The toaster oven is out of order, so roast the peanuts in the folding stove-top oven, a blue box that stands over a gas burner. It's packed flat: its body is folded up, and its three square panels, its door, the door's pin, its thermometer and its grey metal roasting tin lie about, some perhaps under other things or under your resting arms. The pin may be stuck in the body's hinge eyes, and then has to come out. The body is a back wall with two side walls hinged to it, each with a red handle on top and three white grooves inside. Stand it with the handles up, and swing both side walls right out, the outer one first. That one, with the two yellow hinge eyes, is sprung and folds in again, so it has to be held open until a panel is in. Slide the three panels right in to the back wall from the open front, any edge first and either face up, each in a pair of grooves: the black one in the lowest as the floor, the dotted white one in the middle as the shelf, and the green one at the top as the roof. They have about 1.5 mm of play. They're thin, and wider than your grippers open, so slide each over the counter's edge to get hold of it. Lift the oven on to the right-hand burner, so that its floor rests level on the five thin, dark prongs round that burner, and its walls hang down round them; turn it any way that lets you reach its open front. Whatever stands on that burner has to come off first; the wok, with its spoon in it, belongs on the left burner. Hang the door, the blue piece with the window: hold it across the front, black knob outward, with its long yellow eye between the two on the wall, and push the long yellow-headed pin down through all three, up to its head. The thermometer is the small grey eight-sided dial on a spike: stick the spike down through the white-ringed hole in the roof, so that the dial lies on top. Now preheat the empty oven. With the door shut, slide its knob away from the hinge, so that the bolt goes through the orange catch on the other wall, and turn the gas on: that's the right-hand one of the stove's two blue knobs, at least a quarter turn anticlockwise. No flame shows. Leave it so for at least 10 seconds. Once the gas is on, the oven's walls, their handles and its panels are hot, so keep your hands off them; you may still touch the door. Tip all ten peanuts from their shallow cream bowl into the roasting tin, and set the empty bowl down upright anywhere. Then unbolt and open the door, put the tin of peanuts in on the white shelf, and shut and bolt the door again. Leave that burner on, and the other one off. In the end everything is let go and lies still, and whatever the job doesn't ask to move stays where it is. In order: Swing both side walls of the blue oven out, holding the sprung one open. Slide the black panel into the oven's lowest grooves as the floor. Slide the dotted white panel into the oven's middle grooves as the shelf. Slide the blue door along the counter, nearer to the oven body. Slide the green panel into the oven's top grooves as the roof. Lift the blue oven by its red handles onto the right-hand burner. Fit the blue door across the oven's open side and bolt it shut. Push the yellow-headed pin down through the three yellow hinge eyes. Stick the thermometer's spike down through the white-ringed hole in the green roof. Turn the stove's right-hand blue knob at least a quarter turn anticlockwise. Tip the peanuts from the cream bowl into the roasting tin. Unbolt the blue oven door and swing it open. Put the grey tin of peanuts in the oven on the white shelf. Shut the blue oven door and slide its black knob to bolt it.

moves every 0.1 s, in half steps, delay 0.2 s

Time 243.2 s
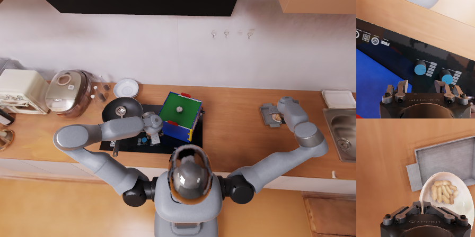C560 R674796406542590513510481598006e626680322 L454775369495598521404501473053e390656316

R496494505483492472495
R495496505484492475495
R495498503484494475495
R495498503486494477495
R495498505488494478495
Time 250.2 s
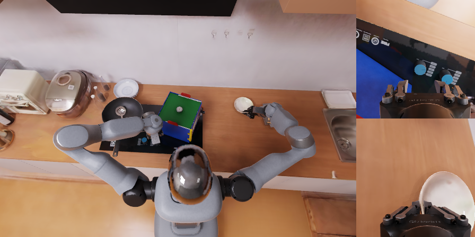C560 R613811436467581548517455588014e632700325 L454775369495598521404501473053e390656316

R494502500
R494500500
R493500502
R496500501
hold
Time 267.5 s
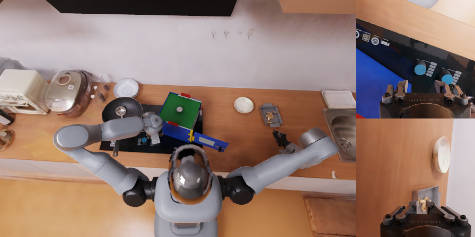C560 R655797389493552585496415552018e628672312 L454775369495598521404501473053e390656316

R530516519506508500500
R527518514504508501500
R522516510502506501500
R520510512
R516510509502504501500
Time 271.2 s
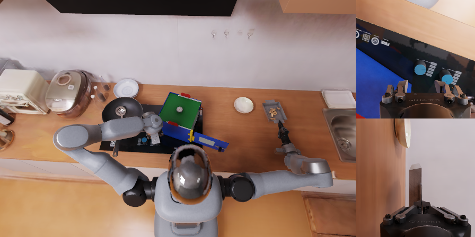C560 R668789408502504600499400504003e643709292 L454775369495598521404501473053e390656316

R492484506
R496492505
R496490505
R497490503
R496490505
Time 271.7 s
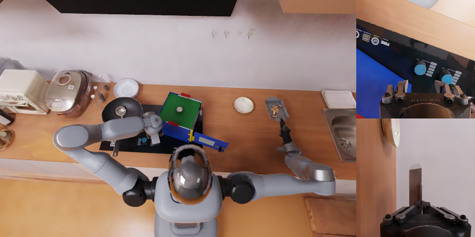C560 R668786408503500600500400500003e644709287 L454775369495598521404501473053e390656316

R496490507
R496490505
R497492503
R497492503
R496490507
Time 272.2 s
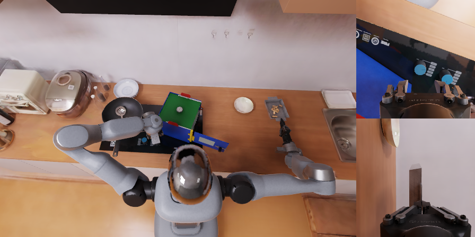C560 R668786408503501600500400500003e644709287 L454775369495598521404501473053e390656316

R496490505
R499492504
R499492504
R498490506
R499492504
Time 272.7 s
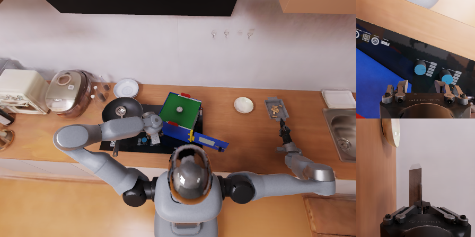C560 R667786408503500600500400500003e644709287 L454775369495598521404501473053e390656316

R499492504
R468488497502486501498
R438486493502472501498
R447486496502476501498
R454486495502480501498
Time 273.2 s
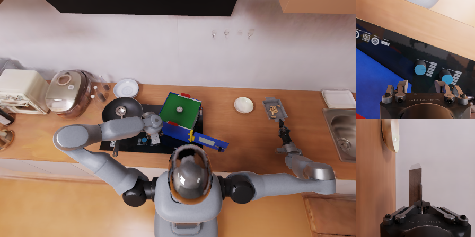C560 R660785407493500600501400500003e643707288 L454775369495598521404501473053e390656316

R438486491502476499498
R431484493502476499498
R430484491502476501498
R426484490501476502498
R426486490501476502498
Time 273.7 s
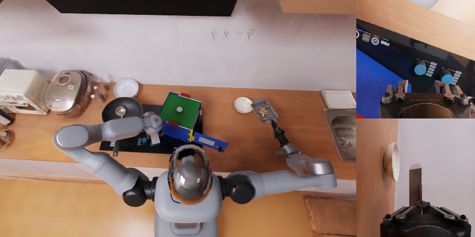C560 R645783403472500596500400500003e643704292 L454775369495598521404501473053e390656316

R454488495502484501498e500498492
R455488496502486501498e501500488
R440484492501482502498
R426482490501478502498
R453484497502486501498e501502490
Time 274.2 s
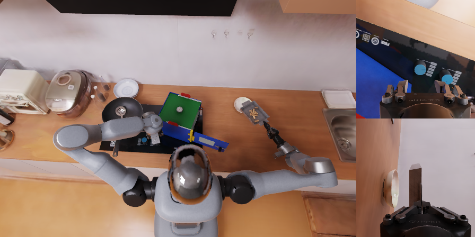C560 R630782400456500590501400501003e643702293 L454775369495598521404501473053e390656316

R454486495503486503498e502506484
R438482491503480503498
R426482490501478502498
R451484497502486501498e501502490
R450486494501486502498e502510484
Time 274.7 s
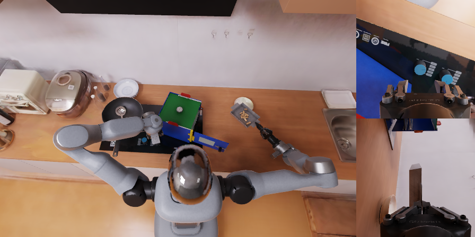C560 R617781398443500582501400501003e643702292 L454775369495598521404501473053e390656316

R438482491503482503498
R424482489503478503498
R454486495503488503498
R454486493501488502498
R436486490501480502498
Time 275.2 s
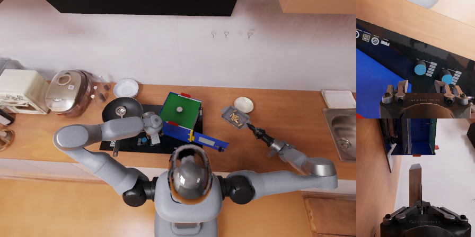C560 R602779395431500572501400501003e643703291 L454775369495598521404501473053e390656316

R422482489501476502498
R454484495501488502498
R450488492501488502498
R435486488502482501498
R427484488501478502498
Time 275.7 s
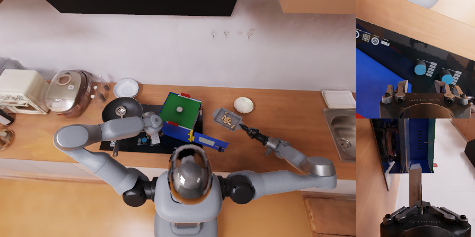C560 R588777392421500562501400501003e643703293 L454775369495598521404501473053e390656316

R450486494501486502498
R458490493501488502498
R459490491501488502498
R460488493501490502498
R468490495500492500498
